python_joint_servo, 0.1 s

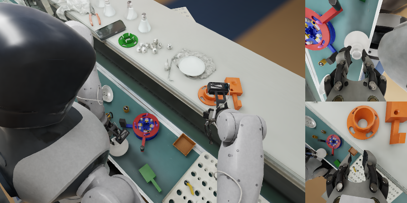R joints 48 -16 -25 -104 15 -10 64, 468 -284 434, 46 40 -79, 65 -76 -1, 34. L joints 145 92 -122 -136 -24 26 4, 161 27 145, 4 -35 -94, -99 -14 1, 29. Camera 64 -334 1065, 38 35 -85, 68 -74 0
right.servo_j([0.841, -0.280, -0.429, -1.821, 0.255, -0.180, 1.116])
right.gripper.move(0.034)
left.servo_j([2.532, 1.611, -2.135, -2.369, -0.422, 0.450, 0.065])
left.gripper.move(0.029)

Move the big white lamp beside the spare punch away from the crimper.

right.servo_j([0.733, -0.243, -0.354, -2.018, 0.200, -0.032, 1.130])
left.servo_j([2.427, 1.552, -1.905, -2.425, -0.203, 0.329, 0.155])
left.gripper.move(0.000)
